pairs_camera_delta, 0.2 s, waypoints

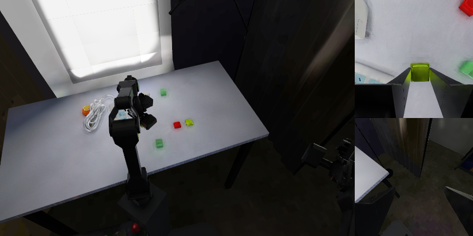R 475 133 651, 43 -7 90, 82 43 -36, 86. L -167 18 1023, 11 54 83, 72 53 -44, 28. Camera 864, 0 -63 -78

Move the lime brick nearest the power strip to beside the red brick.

R: position x=+0 y=+0 z=+0 rotation rx=+0.1 ry=-0.1 rz=-0.1 | L: position x=+70 y=+4 z=+19 rotation rx=+0.5 ry=+13.8 rz=+17.0 grip=-6
